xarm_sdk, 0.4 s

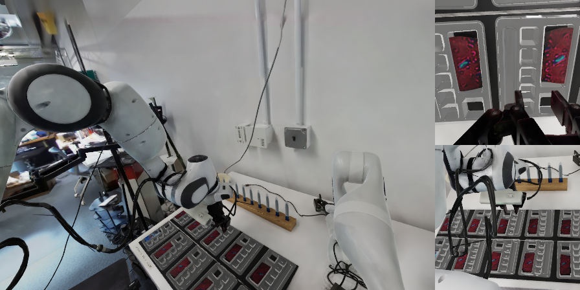R 561 116 69, 13 3 -99, -14 99 1, 37. Camera 290 -402 644, 50 80 -34, 81 -57 -16
arm.set_servo_cartesian([561.4, 116.5, 68.9, 179.3, 7.4, -172.0])
arm.set_gripper_position(356)

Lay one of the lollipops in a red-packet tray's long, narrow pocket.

arm.set_servo_cartesian([659.8, 21.3, 85.8, 179.8, 29.9, -170.7])
arm.set_gripper_position(363)
